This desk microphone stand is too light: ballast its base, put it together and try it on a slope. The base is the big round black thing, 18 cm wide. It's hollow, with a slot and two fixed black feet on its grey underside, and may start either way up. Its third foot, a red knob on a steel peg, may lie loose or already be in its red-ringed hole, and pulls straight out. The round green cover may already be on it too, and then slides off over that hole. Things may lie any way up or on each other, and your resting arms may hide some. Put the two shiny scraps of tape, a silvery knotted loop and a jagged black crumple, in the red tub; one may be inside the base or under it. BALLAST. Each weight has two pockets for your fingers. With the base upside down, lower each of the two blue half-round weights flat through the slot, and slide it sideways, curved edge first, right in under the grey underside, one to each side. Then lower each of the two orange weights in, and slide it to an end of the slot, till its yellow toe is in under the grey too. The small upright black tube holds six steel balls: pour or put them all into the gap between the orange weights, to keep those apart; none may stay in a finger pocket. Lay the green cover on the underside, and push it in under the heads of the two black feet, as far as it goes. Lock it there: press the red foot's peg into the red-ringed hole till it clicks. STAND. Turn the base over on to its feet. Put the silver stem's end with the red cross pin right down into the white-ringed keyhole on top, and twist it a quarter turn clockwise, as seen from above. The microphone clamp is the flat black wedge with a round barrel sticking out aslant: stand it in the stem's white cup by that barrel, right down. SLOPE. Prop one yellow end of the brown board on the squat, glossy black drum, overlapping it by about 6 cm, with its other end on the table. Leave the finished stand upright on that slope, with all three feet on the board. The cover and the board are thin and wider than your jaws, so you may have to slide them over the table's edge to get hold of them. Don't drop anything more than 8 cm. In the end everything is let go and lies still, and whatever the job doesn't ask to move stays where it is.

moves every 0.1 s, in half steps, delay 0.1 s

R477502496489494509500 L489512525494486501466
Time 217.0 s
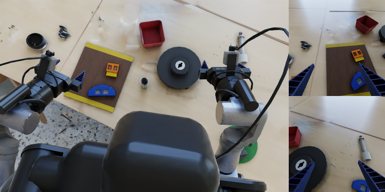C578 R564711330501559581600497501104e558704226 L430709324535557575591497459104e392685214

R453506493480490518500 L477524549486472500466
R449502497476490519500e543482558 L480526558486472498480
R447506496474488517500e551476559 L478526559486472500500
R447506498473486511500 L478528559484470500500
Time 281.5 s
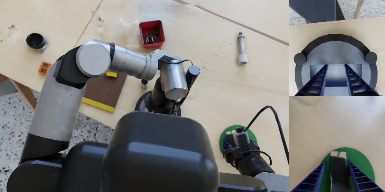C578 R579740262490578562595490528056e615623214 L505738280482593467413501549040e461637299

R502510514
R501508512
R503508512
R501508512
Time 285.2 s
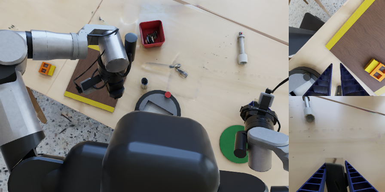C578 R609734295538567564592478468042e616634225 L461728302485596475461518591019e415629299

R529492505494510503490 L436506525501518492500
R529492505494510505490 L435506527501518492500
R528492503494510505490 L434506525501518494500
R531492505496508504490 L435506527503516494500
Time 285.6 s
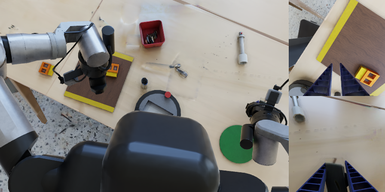C578 R614734294540572557590480462042e616631225 L448729307487597477478519596019e404629294

R529496507497508506490 L435506529503514492500e453506471
R531496507497508506490 L433506529503514494500
R527496511499508506490 L435506529505514493500
R529498511501508506490 L437506529505514493500
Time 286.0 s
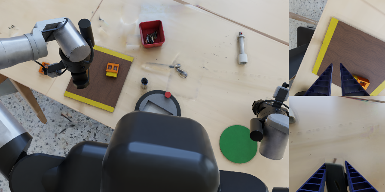C578 R619734295539576552589483458042e615628224 L435730312491598481492518598019e396629288

R527500511501506508490 L433506529505514493500
R529500509499506506490 L433506529505514493500
R521506510 L433504527506512495500
R513514511502502502490 L435504527508512495500
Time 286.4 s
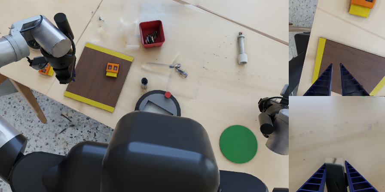C578 R624736296538578550588487454042e615627224 L421731318493599486505514599019e390629283

R505522508 L435504529508512495500
R508524501500502502490 L435506529506512495500
R506522501 L435506529508510495500
R506518501 L431504528508510497500
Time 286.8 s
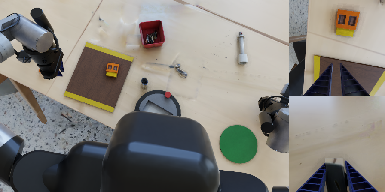C578 R625741297537578550588489453042e616631226 L407733325497600492518508598019e386629279

R504512502 L436504525508510497500
R502510500e501514494 L448504524508508497500
R502508500e501512494 L456502517506504497500
R502504502 L473500511
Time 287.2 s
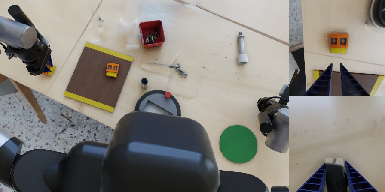C578 R625743297536579550588489453042e616633226 L399733329499600497525503597019e384629277

R504500504 L475500509502502500500
R502502502 L477502509
L477502509502502500500
R502502502 L483502508
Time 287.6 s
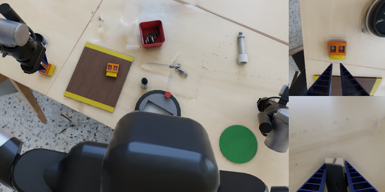C578 R625743297536579550588489453042e616634226 L394734330499600498527502596019e384630277

R504502502 L485500508502502500500
L487500505
R500502502 L487500505
L487502505502500500500
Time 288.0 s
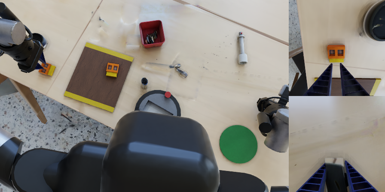C578 R625744297536578550588489453042e616634226 L392734331500600499529501596019e384630277

R502502502 L488502503
L488500501502500500500
L490498503
L494498501
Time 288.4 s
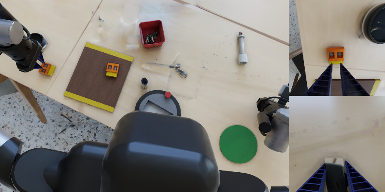C578 R625744297537578550588489453042e616634226 L391734332500600500530500596019e383631276

L496500500
L496500500
L496500500
L496500500
L496500500
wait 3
R500500500500500500516
R500500500500500500516
R500500500500500500513
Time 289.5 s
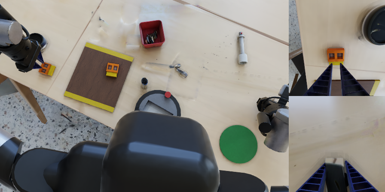C578 R625744297537578550588489453054e616634226 L390734332500600500529500596019e383631276

hold
hold
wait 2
R493454491
R486408483
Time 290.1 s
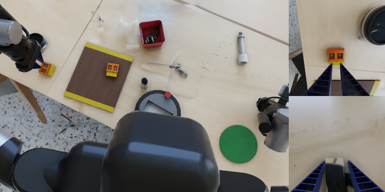C578 R625741296537579549588489453056e616632225 L390734332500600500529500596019e383631276

R468420501494496499500
R447456514486494500500
R434478525482494498500
R433490531479492496500
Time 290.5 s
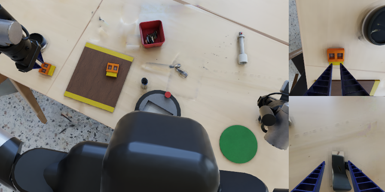C578 R617730296538583542588482457056e615627227 L390734332500600500529500596019e383631276

R427496534480490498500
R435496533480492498500
R437494533482490498500
R437492533482490498500
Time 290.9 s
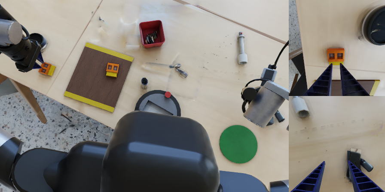C578 R603730301536588530591474467056e613636239 L390734332500600500529500596019e383631276

R437494531484488500500
R435494533486484500500e476540553
R437494529486482500500e473538551
R435496527486484504500
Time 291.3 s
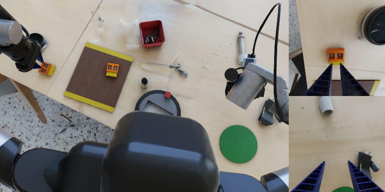C578 R588730307533592522594470483056e607644253 L390734332500600500529500596019e383631276

R439494527486484502500
R437494529488482501500
R437496527488478501500
R438498525486478502500
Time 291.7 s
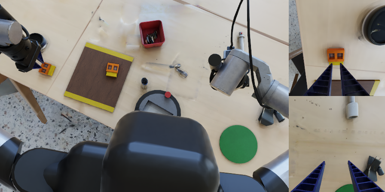C578 R574730313529594518596470500056e599647263 L390734332500600500529500596019e383631276

R439498527488476503500
R439498527490474505500
R438500525489474505500
R437500527489474505500
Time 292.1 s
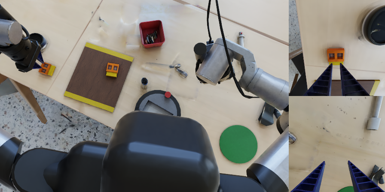C578 R562730318523596515595474519056e592649270 L390734332500600500529500596019e383631276

R439500529489474507500
R441502527489472507500
R439506529489470509500
R437508527489470511500
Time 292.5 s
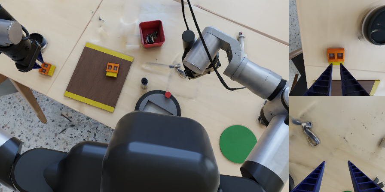C578 R549731323515598511589482542056e584650276 L390734332500600500529500596019e383631276

R466504516495486507500
R471502515495486507500
R464506518491480509500e470494517
R460504518493482509500
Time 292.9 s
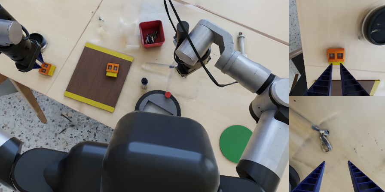C578 R541733327507600506583491555056e577651279 L390734332500600500529500596019e383631276

R483502512496490502500
R483502508496492502500
R481502508496490504500
R479502508496490504500
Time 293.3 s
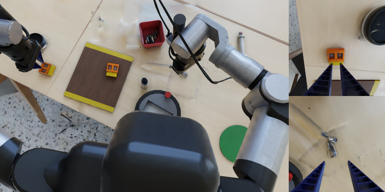C578 R537734329504600504578494562056e572651282 L390734332500600500529500596019e383631276

R485500508496494504500
R485500508496494504500
R487500507498494504500
R485498506498494504500
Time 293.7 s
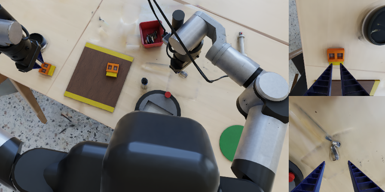C578 R534734330502600502575498566056e569652283 L390734332500600500529500596019e383631276

R487498505498494502500
R489498505
R492498503
R496498502
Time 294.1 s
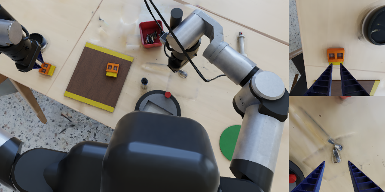C578 R532734331501600501573499568056e567652283 L390734332500600500529500596019e383631276

hold
hold
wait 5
R500504500498496502493
R498510500498492502493
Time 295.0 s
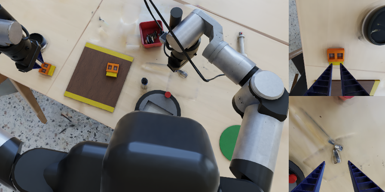C578 R532734331500600501572499570053e567652284 L390734332500600500529500596019e383631276

R498512502500492500500
R498512502500492500500
R502514502500490500500
R502514502500492498500
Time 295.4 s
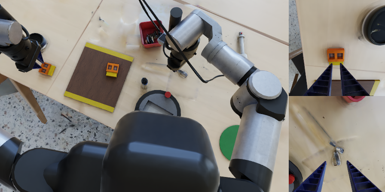C578 R531737332499600500566500575050e566653284 L390734332500600500529500596019e383631276

R502514500500492498500
R502514502500492500500
R504514502500492500500
R502514502
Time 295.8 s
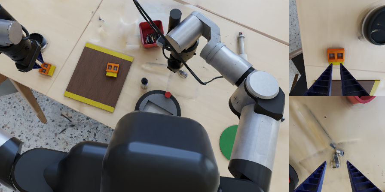C578 R531739332499600500562500578050e565654284 L390734332500600500529500596019e383631276

R502514500500496498500
R502514500
R504516500
R504516500
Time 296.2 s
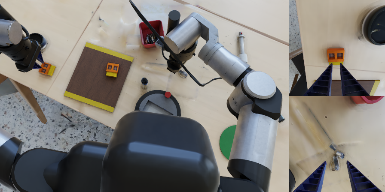C578 R531741332500600500561500580050e564655284 L390734332500600500529500596019e383631276

R504514500
R502514500
R504514500
R504514498
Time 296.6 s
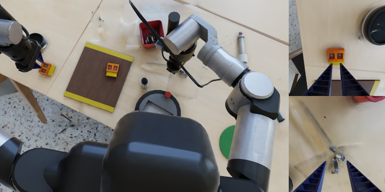C578 R531743332500600500561500580050e563656284 L390734332500600500529500596019e383631276

R504514500
R502516500
R504514500
R504510498
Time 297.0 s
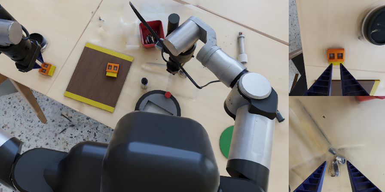C578 R531746332500600500561500580049e562657283 L390734332500600500529500596019e383631276

R504504500
R500500500
hold
hold
hold
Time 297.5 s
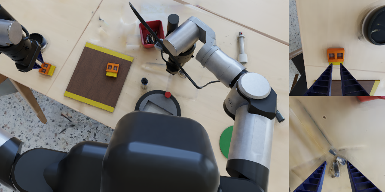C578 R531746332500600500561500579049e562657283 L390734332500600500529500596019e383631276

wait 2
R502498500
R502498500500500500495
R500498500500500500495
R500498500500500500495
R500500502500500500495
R500500502500500502495
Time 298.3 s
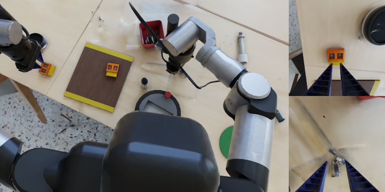C578 R531746332500600500561500579042e562657283 L390734332500600500529500596019e383631276

R500500500500500502495
R500498500500500500495
R498500500500500500495
R498500500500500502495
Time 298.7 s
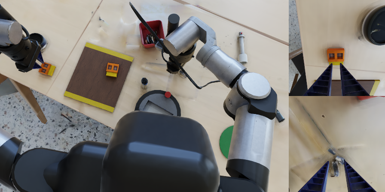C578 R531746332500600500561500580035e562657283 L390734332500600500529500596019e383631276

R498500500500500502495
R500500500500500500495
R498500500500500500495
R498500500500500500495
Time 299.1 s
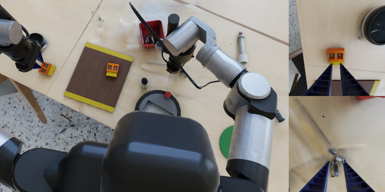C578 R531746333500600500561500580033e562657283 L390734332500600500529500596019e383631276

R500500500500500500509
R500500500
hold
hold
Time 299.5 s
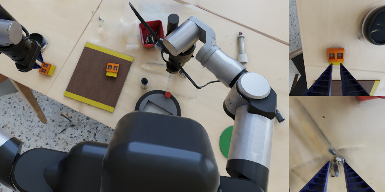C578 R531746333500600500561500580034e562656284 L390734332500600500529500596019e383631276

R500492500
R500484500
R495446507502500504500
R491414511505500508500
R477424531511500513500
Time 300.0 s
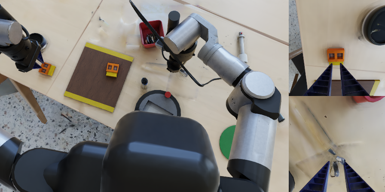C578 R530734334497600503561500579034e565653284 L390734332500600500529500596019e383631276

R466450538514500519500
R460464543515500523500
R461466549517500522500
R461468549517500522500
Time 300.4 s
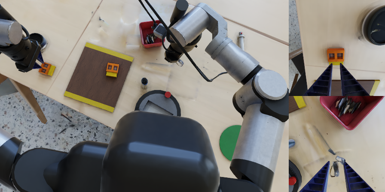C578 R523727342484598512561500579034e568650284 L390734332500600500529500596019e383631276

R463470548517500522500
R463470546517502522500
R463470546517502522500
R463470546517502522500e502518496
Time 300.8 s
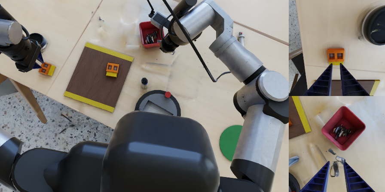C578 R514721353469592525561499579034e569651283 L390734332500600500529500596019e383631276

R463470548517502522500e498520496
R459472547517500524500
R463470546517502522500
R479484526507502513500
